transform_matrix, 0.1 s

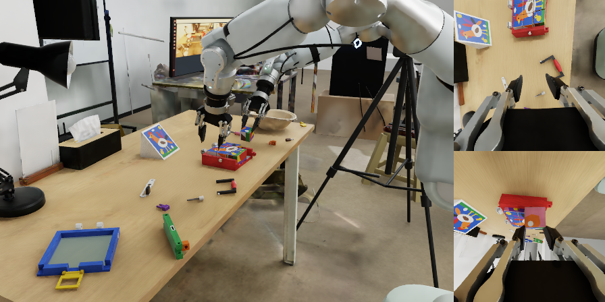R 606 -105 100, 9 69 -72, -99 2 -10, 38. L 592 209 142, 29 -32 -90, -96 -8 -27, 46. Camera 121 1120 484, 40 -86 -33, -91 -42 0
right matrix: 0.053 -0.995 0.087 0.606 -0.727 0.021 0.687 -0.105 -0.685 -0.100 -0.722 0.100; gripper: 0.038
left matrix: -0.010 -0.958 0.285 0.592 -0.945 -0.084 -0.316 0.209 0.327 -0.273 -0.905 0.142; gripper: 0.046

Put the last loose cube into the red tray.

right matrix: 0.023 -0.997 0.068 0.604 -0.638 0.038 0.769 -0.086 -0.769 -0.061 -0.636 0.097; gripper: 0.027
left matrix: -0.011 -0.958 0.285 0.592 -0.945 -0.083 -0.316 0.209 0.327 -0.273 -0.905 0.142; gripper: 0.047
